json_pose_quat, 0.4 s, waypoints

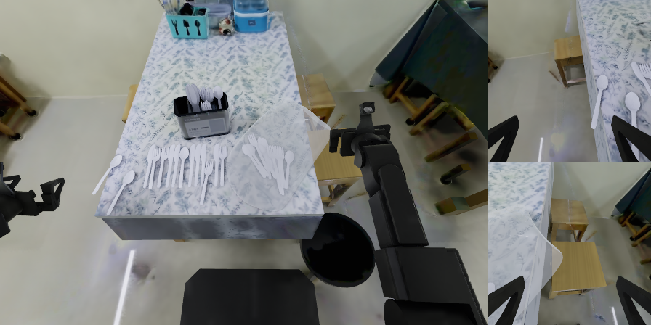R 615 -283 155, 85 -10 -52, -1 -98 17, 99. L 452 547 155, 86 8 -51, 0 -99 -15, 99. Base. Camera 218 25 652, 50 0 -86, 1 -100 0
{"right": {"position": [0.615, -0.283, 0.155], "rotation": [0.078, 0.871, 0.038, 0.484], "gripper": 0.099}, "left": {"position": [0.452, 0.547, 0.155], "rotation": [0.068, -0.868, 0.035, -0.492], "gripper": 0.099}, "base": [0.000, 0.000, 0.000]}

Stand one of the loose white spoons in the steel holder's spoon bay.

{"right": {"position": [0.615, -0.283, 0.154]}, "left": {"position": [0.475, 0.512, 0.104], "rotation": [-0.035, -0.899, 0.124, -0.420], "gripper": 0.026}}
